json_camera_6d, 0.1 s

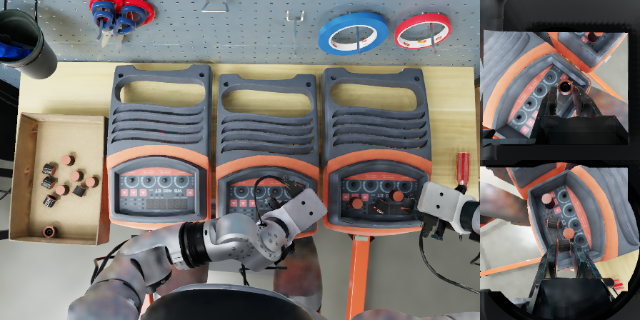R 315 82 739, -51 -7 86, 33 -93 13, 19. L 98 93 742, 41 -21 89, 59 80 -8, 22. Camera 855, -2 -10 -99
{"right": {"position": [0.315, 0.082, 0.739], "rotation": [-0.794, -0.351, -0.497, 0.334, -0.934, 0.127], "gripper": 0.019}, "left": {"position": [0.098, 0.093, 0.742], "rotation": [0.697, -0.555, -0.453, 0.588, 0.805, -0.081], "gripper": 0.022}}

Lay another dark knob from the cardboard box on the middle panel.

{"right": {"position": [0.325, 0.079, 0.744], "rotation": [-0.806, -0.354, -0.475, 0.350, -0.931, 0.102], "gripper": 0.016}, "left": {"position": [0.109, 0.096, 0.744], "rotation": [0.689, -0.540, -0.483, 0.573, 0.814, -0.091], "gripper": 0.017}}
